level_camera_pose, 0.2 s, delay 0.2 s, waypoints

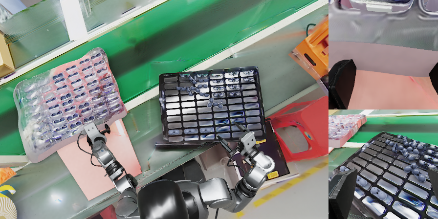R 213 875 93, -62 30 72, 77 8 63, 80. L -357 1071 123, -34 71 62, 88 1 47, 79. Camera 1084, -3 98 20, 100 4 0
R553719273438530572577508563080 L411768281466571562588501547079

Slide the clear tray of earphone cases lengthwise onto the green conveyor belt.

L406766290462565566587502549080
